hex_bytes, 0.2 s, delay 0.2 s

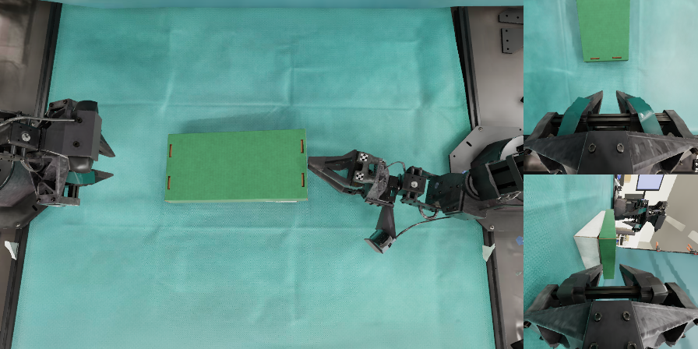R 107 608 139, -96 15 26, -16 -99 -1, 38. L -243 578 133, 42 91 -1, -1 -1 -100, 28. Camera 684, 2 98 20, 100 -2 0

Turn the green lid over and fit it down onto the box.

8008197E87F68038077FE800800800800800800A18
